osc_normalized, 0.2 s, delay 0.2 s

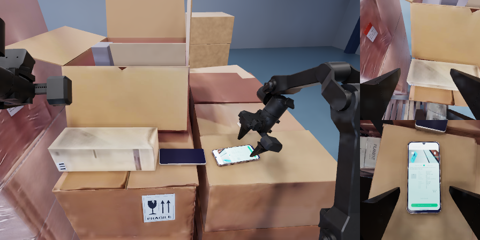R 373 -271 50, 0 42 -91, 99 11 5, 86. L 351 311 281, 76 0 -65, 0 -100 0, 86. Camera -125 28 514, 83 -10 -56, -13 -99 0

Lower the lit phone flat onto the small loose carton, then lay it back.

[0.008, 0.005, -0.080, 0.000, 0.000, 0.000, -0.99, 0.000, 0.000, 0.000, 0.000, 0.000, 0.000, -1.00]
